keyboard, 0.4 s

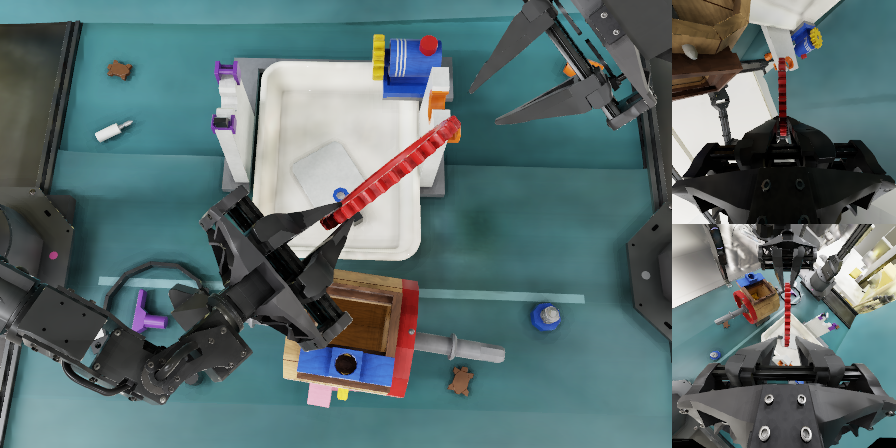R 137 465 264, -71 63 -33, -62 -32 72, 31. L -7 521 169, 66 30 69, -62 -31 72, 12. Camera 785, -1 95 30, 100 1 0

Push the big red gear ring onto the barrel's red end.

R> a13 f10 s3 L> x12
